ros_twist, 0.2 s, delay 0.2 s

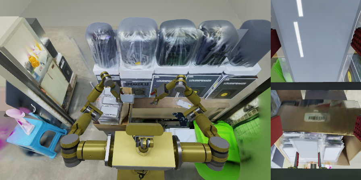R 444 -76 380, 3 50 -86, -100 6 0, 80. L 492 180 295, -2 -28 -96, 100 -4 -1, 79. Camera -128 23 1432, 53 3 -85, 2 -100 -2

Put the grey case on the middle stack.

right_twist: {linear: {x: 0.000, y: 0.000, z: 0.000}, angular: {x: 0.00, y: 0.00, z: 0.00}}
right_gripper: {position: 0.083}
left_twist: {linear: {x: -0.010, y: 0.179, z: -0.017}, angular: {x: 0.06, y: -0.02, z: -0.01}}
left_gripper: {position: 0.065}
